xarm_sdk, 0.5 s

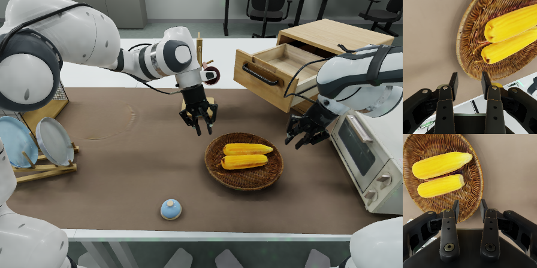R 373 -286 141, 3 38 -92, -16 -91 -38, 38. L 437 6 134, -35 -27 -90, -16 -93 34, 38. Camera -191 6 671, 75 1 -66, 2 -100 0
right.set_servo_cartesian([373.2, -286.1, 141.2, -157.6, 1.7, -9.4])
right.set_gripper_position(368)
left.set_servo_cartesian([437.0, 6.3, 134.2, 159.5, 16.4, -15.7])
left.set_gripper_position(367)

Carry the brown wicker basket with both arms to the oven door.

right.set_servo_cartesian([371.3, -288.8, 139.2, -158.2, 2.1, -9.9])
left.set_servo_cartesian([435.7, 10.3, 137.1, 159.2, 16.2, -16.3])
left.set_gripper_position(365)
